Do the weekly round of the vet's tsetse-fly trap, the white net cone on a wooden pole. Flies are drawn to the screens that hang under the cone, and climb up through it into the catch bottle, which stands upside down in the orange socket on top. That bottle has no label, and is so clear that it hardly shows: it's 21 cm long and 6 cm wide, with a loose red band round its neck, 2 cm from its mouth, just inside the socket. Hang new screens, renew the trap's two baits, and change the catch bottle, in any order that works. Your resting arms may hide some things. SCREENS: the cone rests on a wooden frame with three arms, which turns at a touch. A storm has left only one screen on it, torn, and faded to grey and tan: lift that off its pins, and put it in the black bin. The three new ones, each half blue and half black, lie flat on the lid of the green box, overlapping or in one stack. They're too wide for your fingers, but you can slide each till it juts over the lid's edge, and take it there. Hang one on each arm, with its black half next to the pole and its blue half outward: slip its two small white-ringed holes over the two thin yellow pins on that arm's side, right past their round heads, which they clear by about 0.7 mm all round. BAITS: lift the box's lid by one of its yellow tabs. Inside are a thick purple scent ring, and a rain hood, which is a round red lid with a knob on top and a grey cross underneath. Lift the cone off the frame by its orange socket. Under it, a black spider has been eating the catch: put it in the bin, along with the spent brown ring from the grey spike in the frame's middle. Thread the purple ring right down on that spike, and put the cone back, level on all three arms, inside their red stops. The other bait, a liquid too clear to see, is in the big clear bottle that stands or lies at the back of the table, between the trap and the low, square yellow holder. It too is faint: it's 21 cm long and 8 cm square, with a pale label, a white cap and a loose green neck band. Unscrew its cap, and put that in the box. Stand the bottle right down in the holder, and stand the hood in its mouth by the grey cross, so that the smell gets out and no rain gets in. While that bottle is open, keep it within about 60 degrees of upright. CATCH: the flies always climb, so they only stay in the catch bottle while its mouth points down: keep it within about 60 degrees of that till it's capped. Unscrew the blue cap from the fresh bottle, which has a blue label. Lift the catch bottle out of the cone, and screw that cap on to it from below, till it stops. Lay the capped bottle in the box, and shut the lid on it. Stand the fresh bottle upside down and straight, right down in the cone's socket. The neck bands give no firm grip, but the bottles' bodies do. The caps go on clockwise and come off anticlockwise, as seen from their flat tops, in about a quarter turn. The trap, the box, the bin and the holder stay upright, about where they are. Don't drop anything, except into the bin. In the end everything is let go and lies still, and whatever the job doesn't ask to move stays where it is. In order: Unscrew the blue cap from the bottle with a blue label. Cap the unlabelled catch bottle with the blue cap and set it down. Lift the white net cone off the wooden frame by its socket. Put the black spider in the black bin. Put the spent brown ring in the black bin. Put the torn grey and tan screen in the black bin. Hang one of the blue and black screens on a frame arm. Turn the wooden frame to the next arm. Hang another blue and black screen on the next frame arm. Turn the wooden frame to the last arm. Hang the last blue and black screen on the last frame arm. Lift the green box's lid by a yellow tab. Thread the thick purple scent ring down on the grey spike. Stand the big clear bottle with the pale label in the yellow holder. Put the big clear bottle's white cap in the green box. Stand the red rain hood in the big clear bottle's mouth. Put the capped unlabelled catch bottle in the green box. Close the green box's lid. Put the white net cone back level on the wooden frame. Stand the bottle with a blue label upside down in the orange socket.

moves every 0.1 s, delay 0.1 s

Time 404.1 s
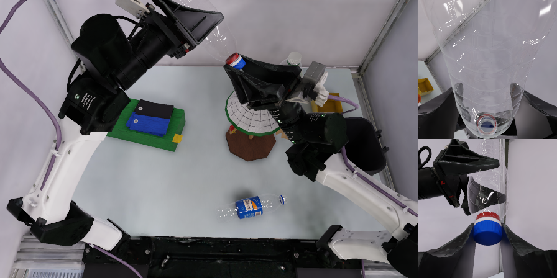C559 R509604355441428537555497583030 L501589369565481574539425446054

hold
hold
L500501502
L500501502
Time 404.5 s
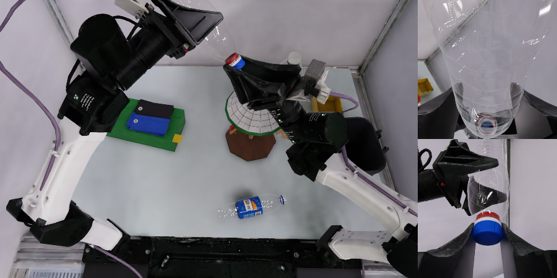C559 R509604355441429537553500585030 L501588369565481574539426446054

L501502502
L501502502
L501502502
R501502500 L501502502
R502503499 L501502502
R502503499501501499523 L500502502
R502503499501501499523 L500502502
R502503499501501499522 L501502502
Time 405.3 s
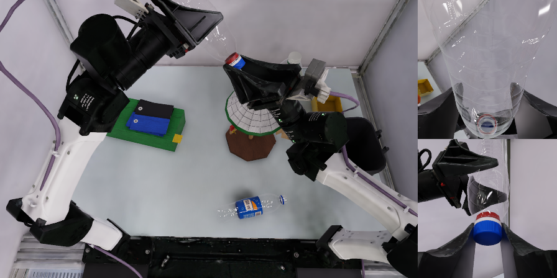C559 R509604355441429537553501585040 L502589367567482572539426445054

R503504500 L489494511501493497490
R504504502501503499500 L482488513502490495490
R504503502502503499500 L483488512503490495490
R504503501502503499500 L484488511503490495490
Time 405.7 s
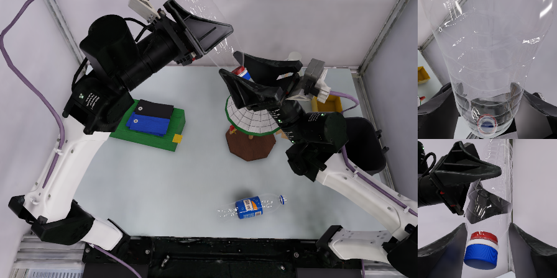C559 R508604354440429537552501586052 L505592365572485568538426444054

R504503501502503499500 L485487510503491495490
R503502500 L486487509502491495490
R503502500 L489488506502493496490
R502502500 L493490502502496497490
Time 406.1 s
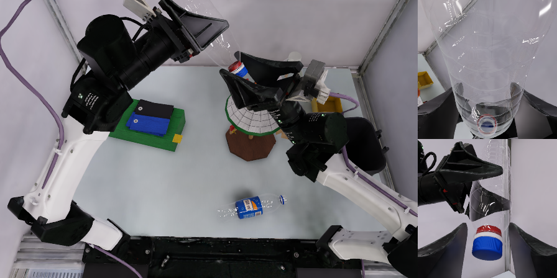C559 R509604354441429537553500585052 L503591368568484571540426445054

R506520500497501497500 L498492497
R510538499494501494500 L499493495
R517558508486505487500 L500495494
R521566517480509482500 L501496494
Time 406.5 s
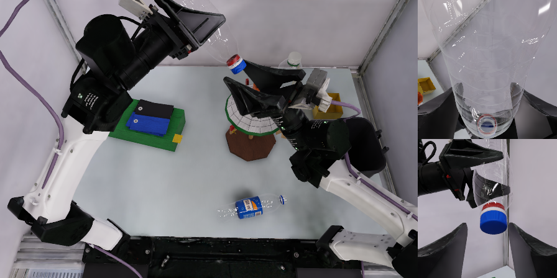C559 R512610353439431540555500584052 L502590370565482574540426446054

R524572526474513477493 L501497495
R524582533469516472493 L502498496
R527592533464518469491 L503521496499502510490
R532600529462519468495 L503544495498501520490
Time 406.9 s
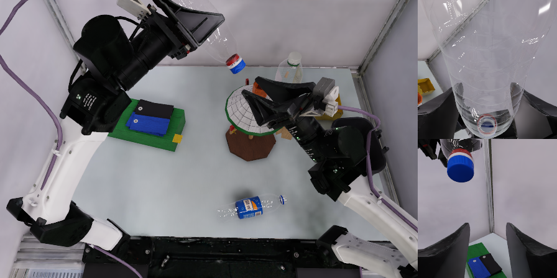C559 R521624357436450558565504576045 L501590369565481574540426446054

R539601517462518468493 L501572491497502531490
R545598506463518469495 L501595489494503539490
R549592494465516471500 L501607487493506543490
R552587485466515472500 L500611485493508544490
